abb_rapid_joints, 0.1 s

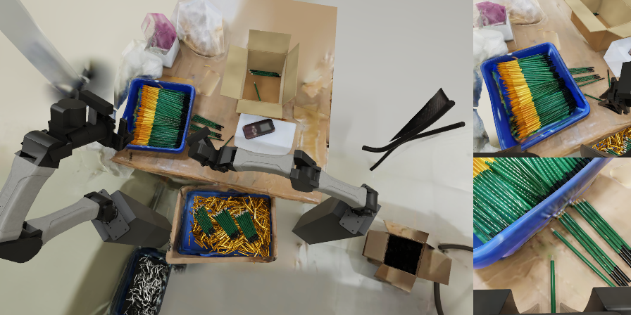R joints 23 157 141 -32 29 29, 235 123 13, 62 42 -66, 56 -83 1, 25. L joints 25 55 70 -56 4 3, 212 354 265, 63 -40 -66, -54 -84 0, 73. Camera -164 3 1000, 36 -1 -93, -2 -100 1
T_ROB_R: MoveAbsJ [23.4,157.4,140.8,-32.4,29.0,28.7], vmax, fine, tool0;
T_ROB_R: g_MoveTo 25.0;
T_ROB_L: MoveAbsJ [24.9,55.4,69.8,-56.2,3.8,3.3], vmax, fine, tool0;
T_ROB_L: g_MoveTo 73.4;

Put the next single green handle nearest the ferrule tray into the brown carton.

T_ROB_R: MoveAbsJ [23.4,157.6,141.4,-33.3,28.9,28.8], vmax, fine, tool0;
T_ROB_R: g_MoveTo 0.0;
T_ROB_L: g_MoveTo 73.8;
